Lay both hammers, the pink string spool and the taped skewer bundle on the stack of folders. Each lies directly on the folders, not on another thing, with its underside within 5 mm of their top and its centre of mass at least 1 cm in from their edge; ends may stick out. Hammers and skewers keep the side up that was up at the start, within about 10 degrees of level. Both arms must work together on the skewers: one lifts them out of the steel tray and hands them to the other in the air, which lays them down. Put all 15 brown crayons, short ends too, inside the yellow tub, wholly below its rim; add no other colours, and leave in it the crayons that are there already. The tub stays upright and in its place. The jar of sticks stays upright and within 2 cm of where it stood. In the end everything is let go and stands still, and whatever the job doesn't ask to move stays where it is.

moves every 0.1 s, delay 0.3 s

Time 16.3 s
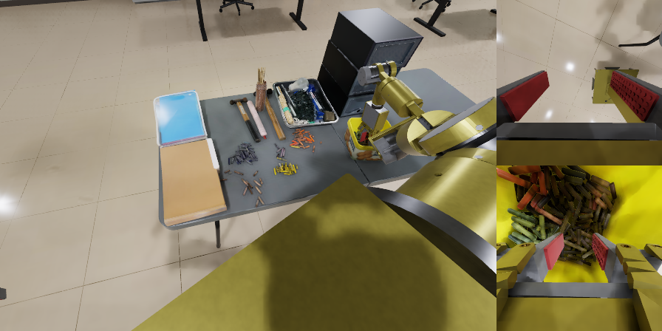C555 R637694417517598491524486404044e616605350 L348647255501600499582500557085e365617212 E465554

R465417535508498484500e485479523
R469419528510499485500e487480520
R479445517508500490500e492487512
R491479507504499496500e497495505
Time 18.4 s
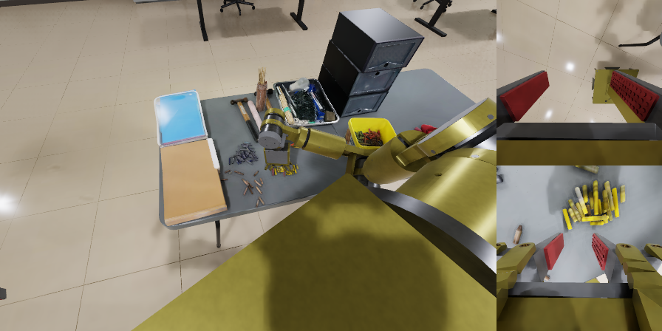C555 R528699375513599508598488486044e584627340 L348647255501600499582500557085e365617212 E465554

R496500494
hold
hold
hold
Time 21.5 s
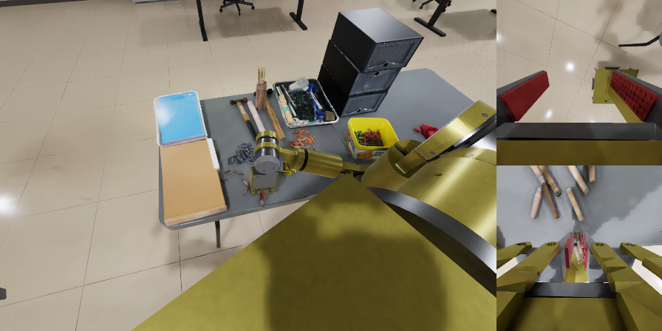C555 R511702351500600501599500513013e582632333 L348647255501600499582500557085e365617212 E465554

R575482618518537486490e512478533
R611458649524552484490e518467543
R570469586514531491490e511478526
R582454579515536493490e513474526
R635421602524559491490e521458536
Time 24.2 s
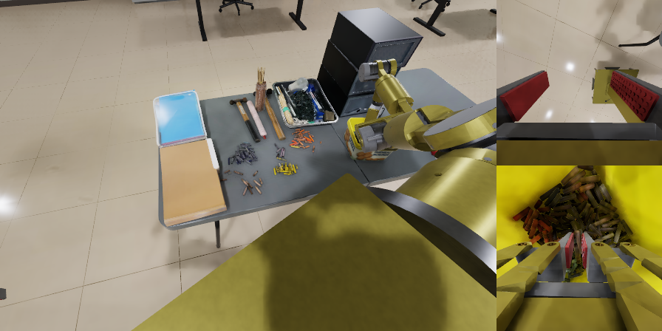C555 R639693425518598497441508420012e607606354 L348647255501600499582500557085e365617212 E465554

R500500500500500500514
R500499500500500500514
R500500500500500500512
hold
hold
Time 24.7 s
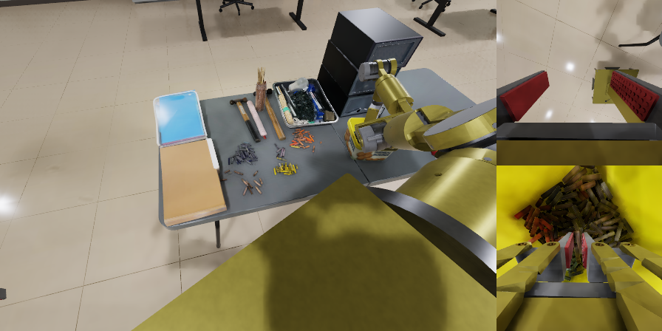C555 R639693425518598497441508420012e607606354 L348647255501600499582500557085e365617212 E465554

hold
R490485504499502498500e493494507
R472450513498507494500e480481522
R461420521499511491500e471468532
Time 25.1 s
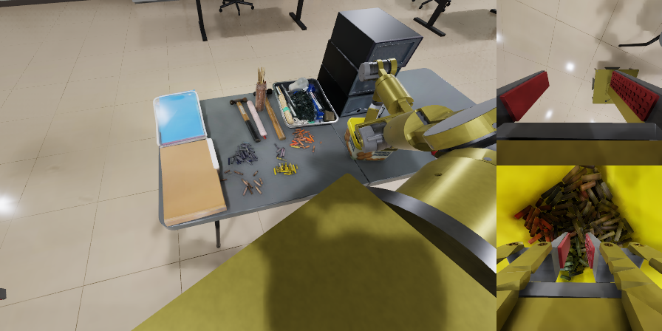C555 R639693425518598497441508420024e606605354 L348647255501600499582500557085e365617212 E465554

R470429519501509492500e476470526
R488469510501503496500e490486511
R497494503
hold
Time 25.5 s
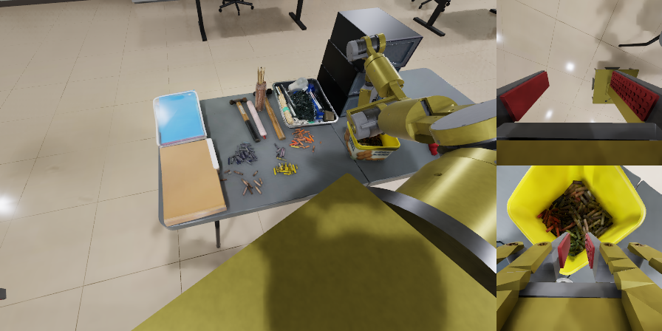C555 R628671430526596492433513427024e600598361 L348647255501600499582500557085e365617212 E465554

hold
hold
hold
R487506501501499500500e495505499
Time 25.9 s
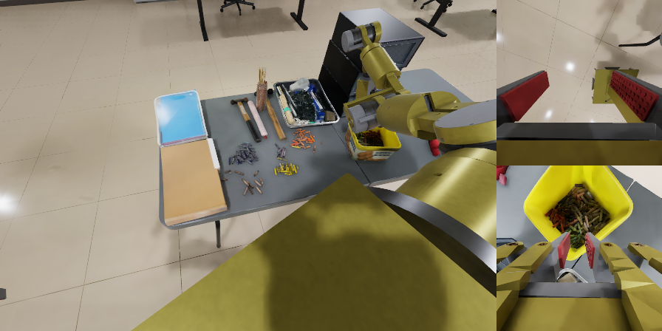C555 R627666431529595491432514428024e596595364 L348647255501600499582500557085e365617212 E465554

R452521504501496500500e481515496
R404540503501490500500e463525493
R360553492502486503500e449534486
R326558469502484507500e439538477
R390535473500489505500e462523484
R385529456499489508500e461520480
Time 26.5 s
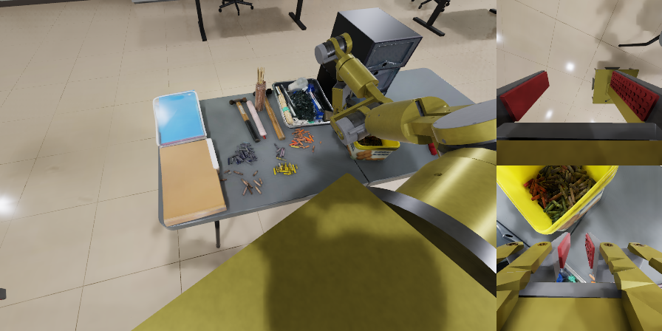C555 R598677432529596497438516423024e587602362 L348647255501600499582500557085e365617212 E465554

R334531424500487514500e446526467
R389519443499490510500e464517476
R411507443498491509500e470510480
R393503425497492511500e464511474
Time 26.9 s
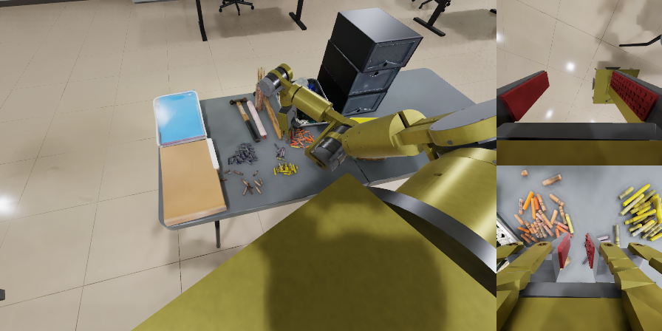C555 R537694417518598503451511414024e567613354 L348647255500600499582500557085e364617212 E465554

R419500437497493509500e472507479
R470499476499497504500e491503492
R495500495
hold
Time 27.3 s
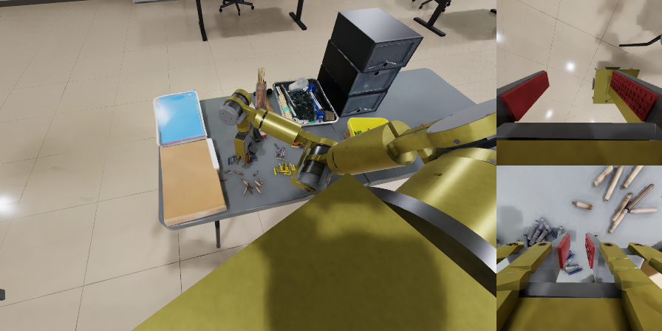C555 R492697389502600501461501408024e551619344 L348647254500600499582500557085e364617212 E465554

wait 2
R500508500e500501499
R500522500e500502497
R502524500e500502497
R502512500e500501499
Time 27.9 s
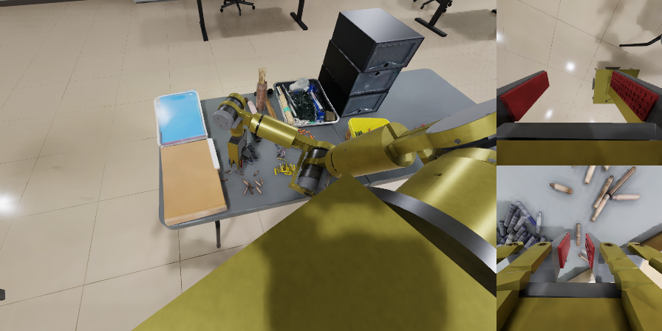C555 R488698385499600500463500407024e550620342 L348647255500600499582500557085e364617212 E465554

R501502500
hold
hold
hold
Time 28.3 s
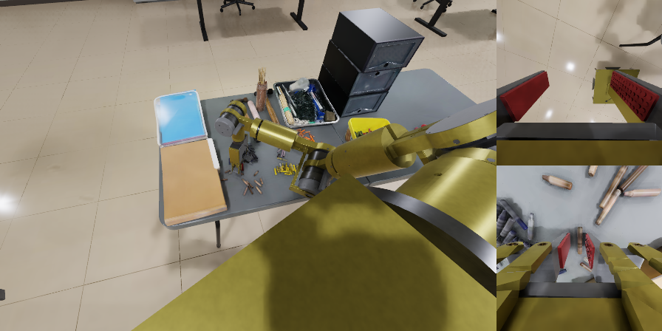C555 R489705386500600500462500408024e550621341 L348647255500600499582500557085e364617212 E465554

R500501500500499500494
R500502500500499500494
R500502500500500500488
R500502500500500500491
R500501500500500500492
R500500500500500500495
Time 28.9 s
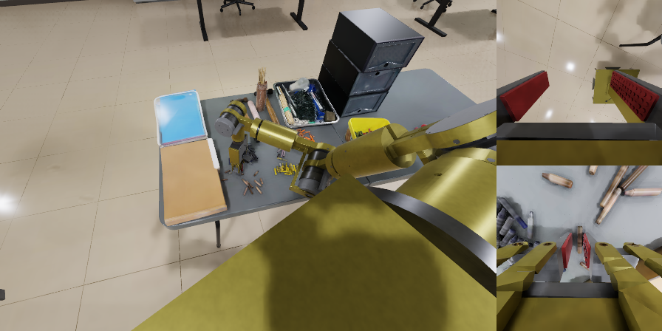C555 R488705386499600501463500407016e550621341 L348647255500600499582500557085e364617212 E465554

R500494500500500500495
R500488500500500500495
R499489500500500500495
R499495500500500500504
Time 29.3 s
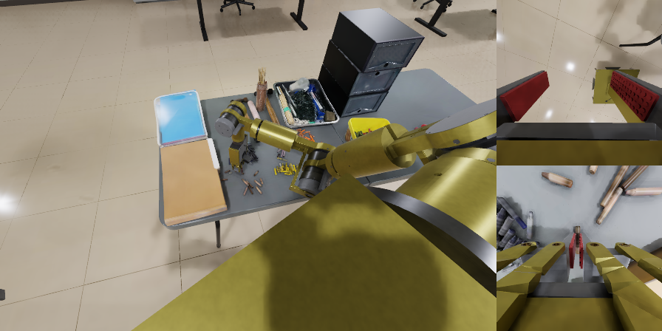C555 R488705386499600500463500407006e550621341 L348647255500600499582500557085e364617212 E465554

hold
hold
hold
R516499509500500498500e506501502
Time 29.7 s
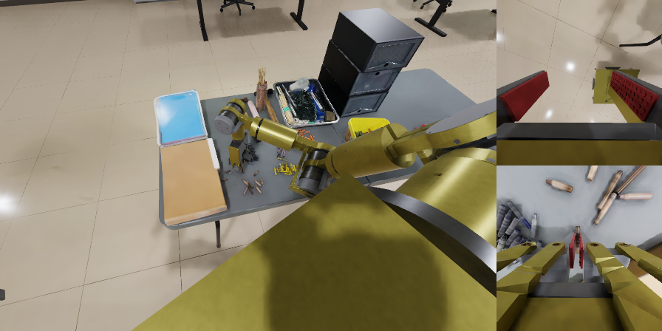C555 R489702385500600500463500407006e550621341 L348647255500600499582500557085e364617212 E465554

R558494530501501494500e524503508
R611483553502504489500e547504515
R656466564503506485500e565500518
R600476538502504491500e542499510
R609463532503506490500e545495509
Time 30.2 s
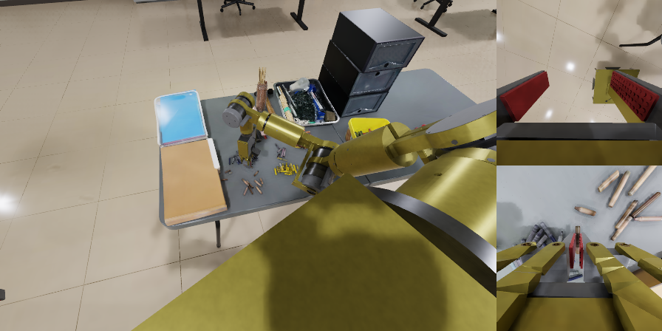C555 R499700391503600501463502407006e554621343 L348647255500600499582500557085e364617212 E465554

R665431533503507484500e567487512
R607452519502505489500e544490508
R595446506503506491500e540487505
R623421497503506488500e553481504
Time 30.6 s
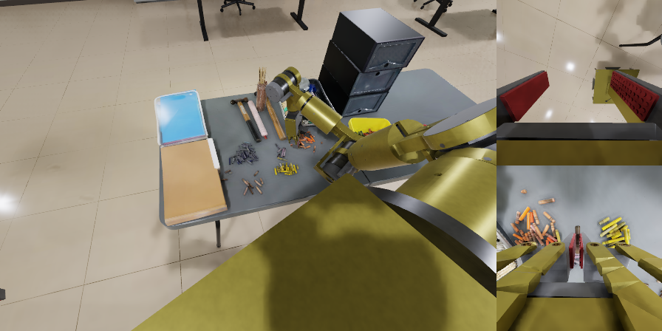C555 R563683411525597503457513411006e579620348 L348647255500600499582500557085e365617212 E465554

R606423492504506489500e547479503
R562450491502505493500e529485502
R523481496501502497500e511493501
R504497500
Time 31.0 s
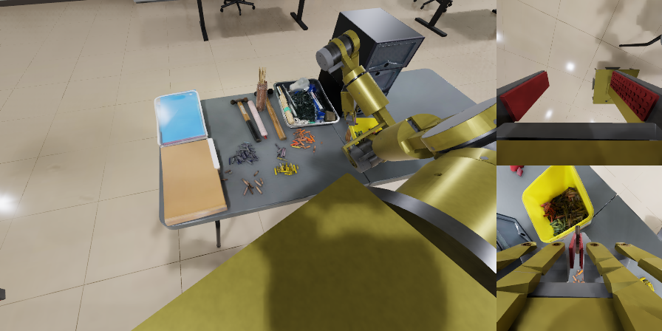C555 R612654413541591504453525415006e599613351 L348647255500600499582500557085e365617212 E465554

hold
hold
hold
R502505502500501501500e501500499
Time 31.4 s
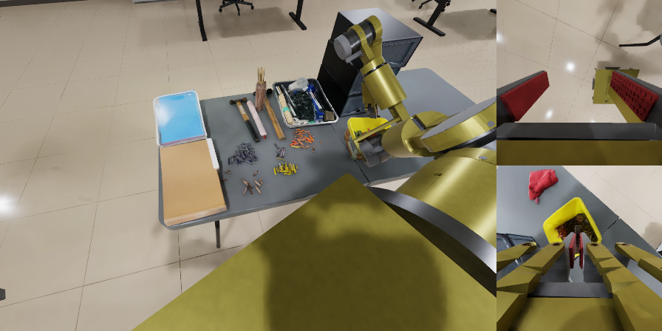C555 R622645411546589504452529417006e606610351 L348647255500600499582500557085e365617212 E465554

R508518508501504502500e502502498
R515535513501508504500e503503495
R522548514501511506500e504504494
R529559513502514506500e505505493
R532565508503516506500e505505492
R532563500502515506500e505505492
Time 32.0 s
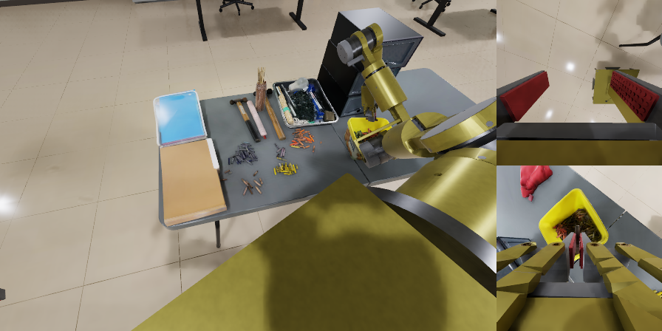C555 R627656416542591502444527422006e607611350 L348647255500600499582500557085e365617212 E465554

R531558495502514506500e504504493
R524546493502512504500e504503494
R514527493501507502500e502502496
R506510496e501501499
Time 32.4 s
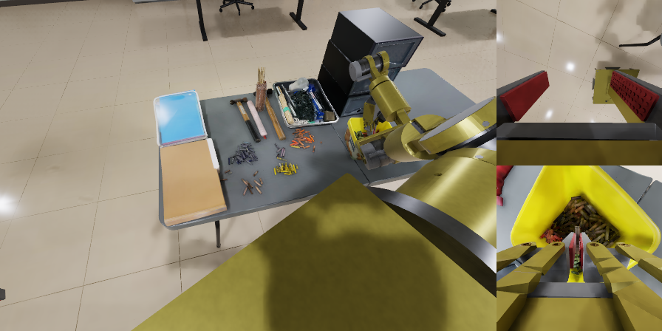C555 R640682419533595498426524437006e608613347 L348647255500600499582500557085e365617212 E465554

R501502499
hold
hold
hold
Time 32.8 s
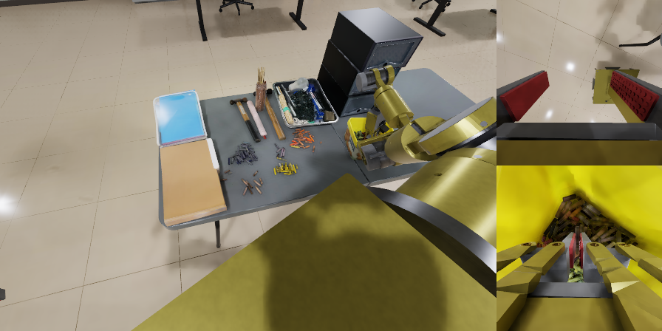C555 R645692417529596497420523444006e609614345 L348647255500600499582500557085e365617212 E465554

R500500500500500500520
R500499500500500500520
R500499500500500500516
hold
hold
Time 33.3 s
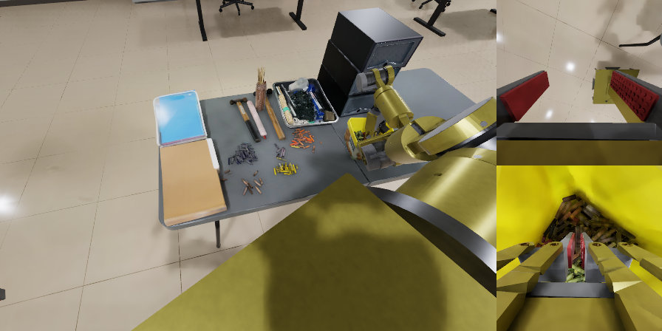C555 R645693417529596497420523444015e609614345 L348647255500600499582500557085e365617212 E465554

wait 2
R483482513499494498500e492496509
R447438540499481493500e472487527
R424399556502474489500e459477538
R440411542504480491500e467479529
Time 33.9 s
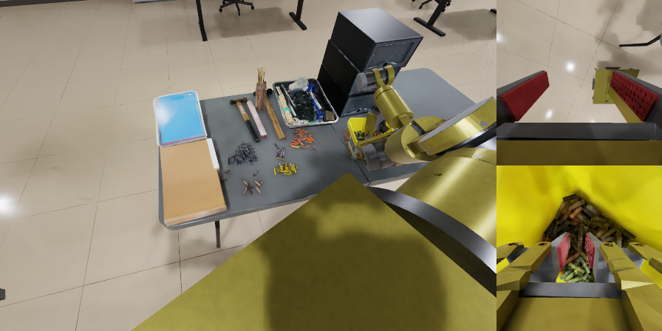C555 R644691418530595497421523443024e608613347 L348647255500600499582500557085e365617212 E465554

R472458520503492497500e484489513
R493492504
R500500500
hold
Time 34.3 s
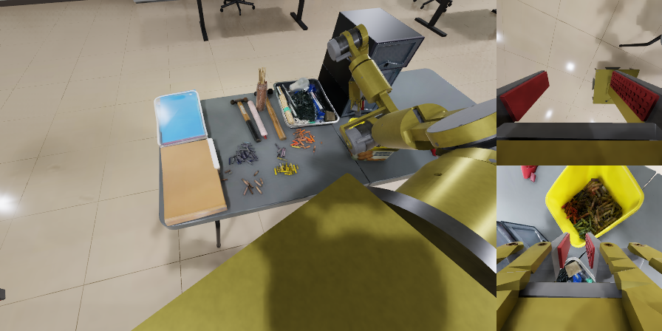C555 R621658435541591509444533424024e597606358 L348647255500600499582500557085e365617212 E465554

hold
R489507500499498500500e496503499
R458524500497492502500e485508498
R419543496494485505500e470514495
R382557485492479507500e456518492
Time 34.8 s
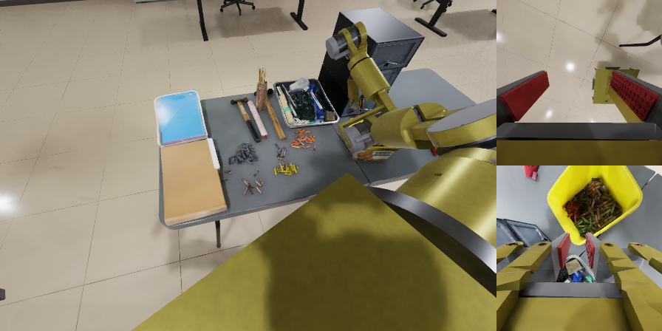C555 R620658435541591509444533424024e594606358 L348647255500600499582500557085e364617212 E465554

R351563470490474509500e445520488
R336559451490472511500e439517484
R401533465494483507500e463510488
R400525454494483507500e461507487
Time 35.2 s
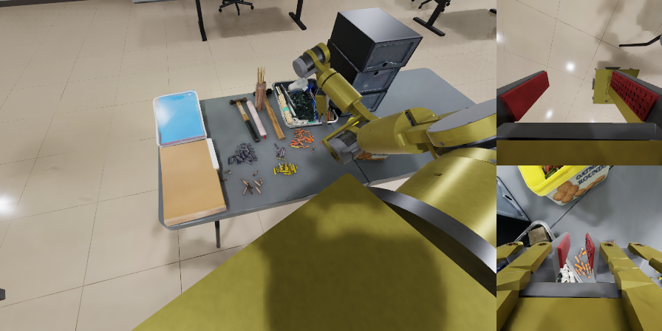C555 R588674433534594510459524412024e584611357 L348647255500600499582500557085e365617212 E465554

R357528427492476510500e445506479
R405516447495484507500e463503485
R422507448496486507500e470502485
R398505427495481509500e459500479
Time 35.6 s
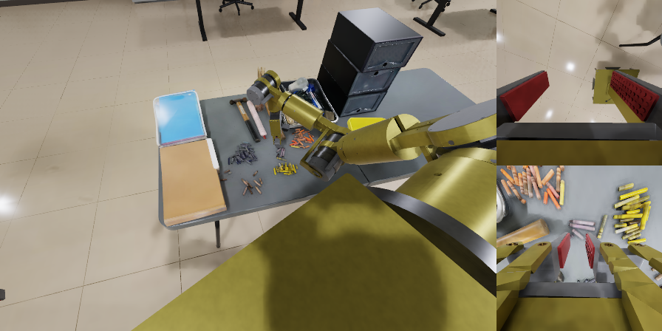C555 R525694412516598507492508401024e562616350 L348647255500600499582500557085e364617212 E465554

R407500427496483508500e461498479
R446498454497490505500e477498487
R481498482499496502500e491499495
R497499497
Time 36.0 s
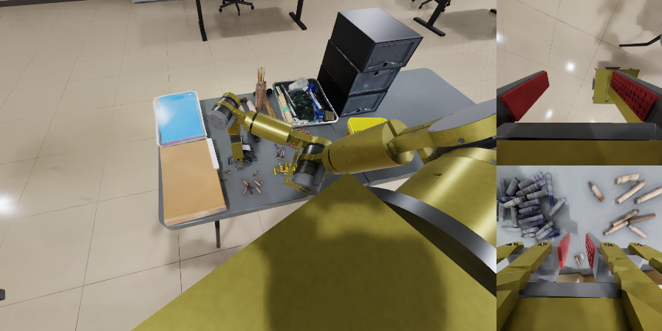C555 R483698385503600502518502402024e545617343 L348647255500600499582500557085e364617212 E465554

hold
hold
hold
hold
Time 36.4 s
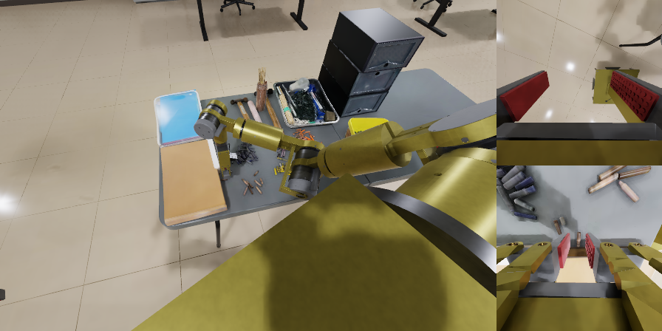C555 R473697377499600501524501403024e540616340 L348647255500600499582500557085e364617212 E465554

R498508500e498499499
R494521499e495499497
R494523498e494499497
R498511498e497499498
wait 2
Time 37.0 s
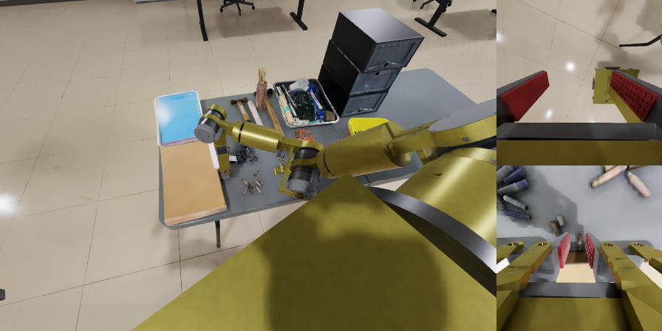C555 R473703377499600501523501403024e539616339 L348647255500600499582500557085e364617212 E465554

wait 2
R500501500500500500494
R500502500500500500494
R500502500500500500488
R500502500500500500491
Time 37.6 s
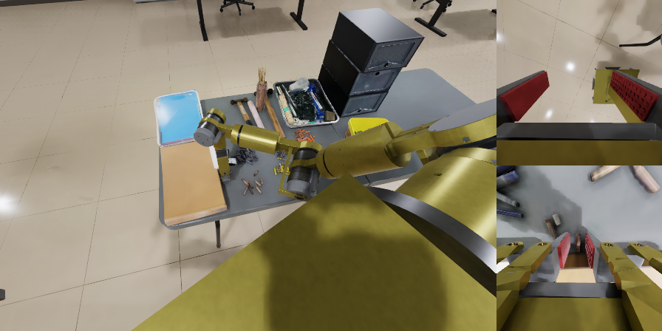C555 R472705376500600500523501403024e539616339 L348647255500600499582500557085e364617212 E465554

R500501500500500500492e503497507
R500500500500500500495e504496509
R501494502500500500495
R500488501500500500495
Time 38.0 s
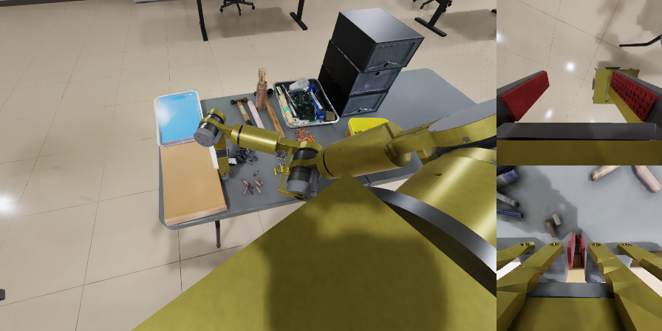C555 R472705376500600500523501403008e539616339 L348647255500600499582500557085e364617212 E465554

R499489500500500500495
R500495500500500500495
R500499500500500500504
hold
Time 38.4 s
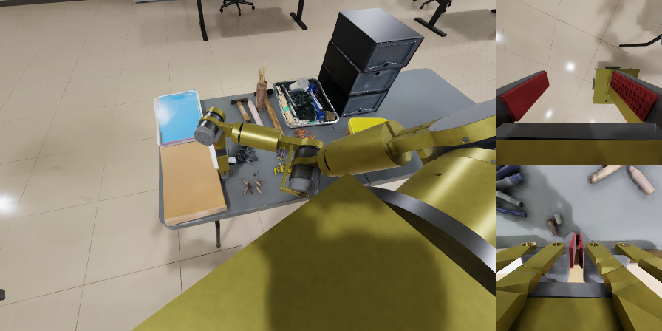C555 R472703376500600501524501403006e540615341 L348647255500600499582500557085e364617212 E465554

hold
R510499509501501499500e505500504
R538496535502505496500e517500512
R575490567504511493500e531498521
R611478589506516490500e545496528
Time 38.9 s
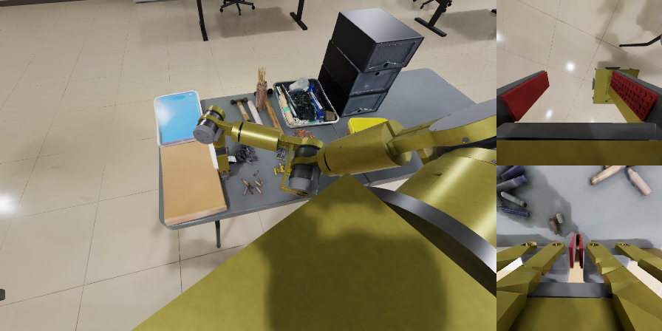C555 R473702377500600501523501403006e541615342 L348647255500600499582500557085e364617212 E465554

R642463599508520488500e557492531
R587474558505512494500e536494518
R594466550505513494500e538491516
R649439562508521490500e557484522
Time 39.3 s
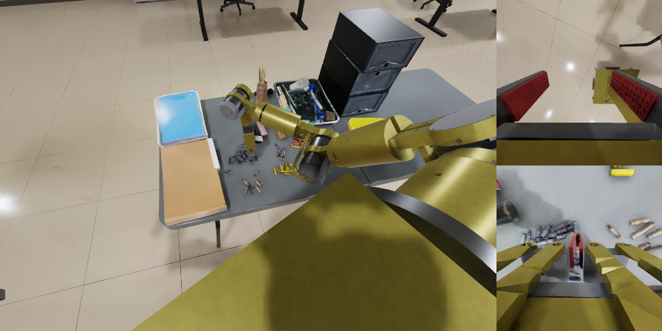C555 R511695406513599506506505400006e554614350 L348647255500600499582500557085e364617212 E465554

R601456540506515493500e539488515
R594452526505514495500e536485512
R629430523507520493500e549478513
R630423514508521494500e551476511
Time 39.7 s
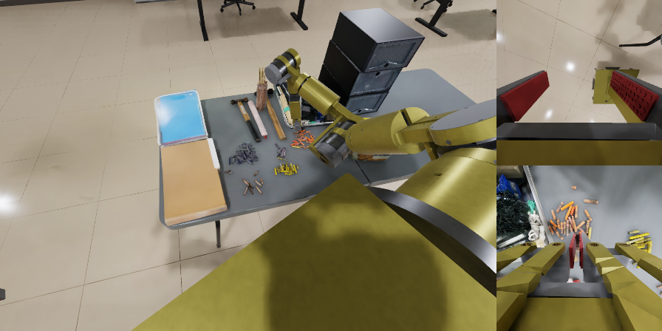C555 R561676430527596510483515403006e574609358 L348647255500600499582500557085e365617212 E465554

R595440501506516496500e538480506
R555463498504510498500e523487503
R520485500502503499500e509494502
R503496502
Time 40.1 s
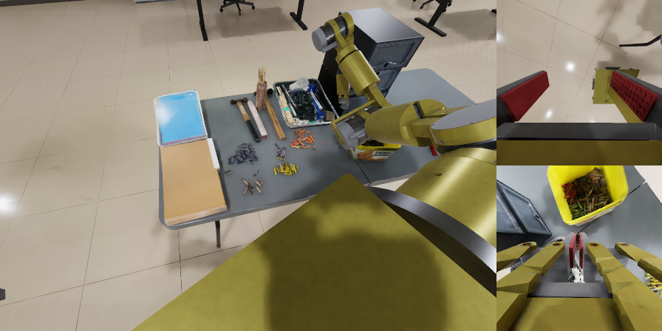C555 R608650435538592509461525412006e590602361 L348647255500600499582500557085e365617212 E465554

R499499502
R499499502
R499499501
hold
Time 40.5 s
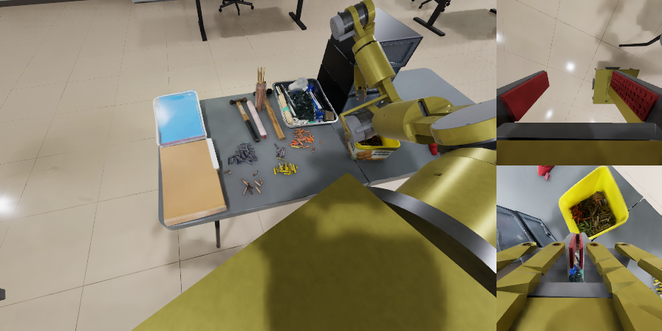C555 R618644435539591510456528415006e595600362 L348647255500600499582500557085e365617212 E465554

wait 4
R505511501500501501500e501502498
R518538501499504504500e505510492
R534570495498507507500e508519484
R545589485498509507500e511524479
R550594475498511507500e512524476
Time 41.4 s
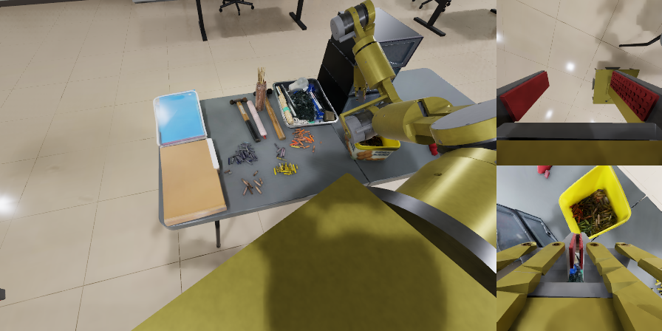C555 R619647436538592510455528415006e596601361 L348647255500600499582500557085e365617212 E465554

R545581470498510505500e511519479
R528549478499506503500e507512486
R511520489e502505494
R501504497
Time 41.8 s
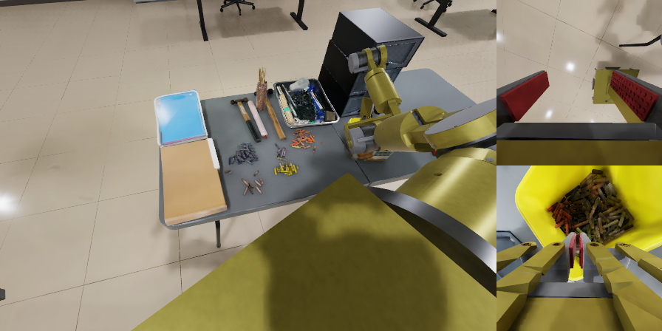C555 R635679431530595505443522421006e600609354 L348647255500600499582500557085e365617212 E465554

hold
hold
hold
R500499500500500500535
